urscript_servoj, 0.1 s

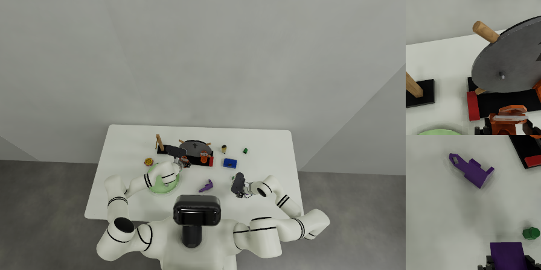R joints 9 78 -120 -113 51 66 -26, 270 -231 74, 24 22 -95, 90 -42 12, 46. L joints -48 -103 131 95 -25 -75 -58, 416 66 124, 51 -14 -85, -27 -96 0, 46. Camera -86 -41 1330, 49 0 -87, -2 -100 -1
servoj([0.1555, 1.3659, -2.0875, -1.9654, 0.8933, 1.1488, -0.4516]) # right
rq_move(59) # right
servoj([-0.8462, -1.7938, 2.2895, 1.6625, -0.4377, -1.3101, -1.0123]) # left
rq_move(60) # left

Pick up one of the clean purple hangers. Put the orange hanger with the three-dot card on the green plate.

servoj([0.3971, 1.4199, -2.2164, -1.9957, 0.7557, 1.4640, -0.2401]) # right
rq_move(255) # right
servoj([-0.7003, -1.5283, 2.2899, 1.8340, -0.6507, -1.1240, -0.7299]) # left
rq_move(252) # left
